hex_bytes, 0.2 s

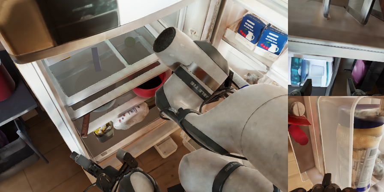R 262 703 453, 62 78 8, 64 -56 53, 0. L -214 823 287, -81 19 56, 23 97 1, 56. Camera 808, 0 84 54, 100 0 0

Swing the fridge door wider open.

7D187F86981880B7B5FFA9168F57CB7FD926851628
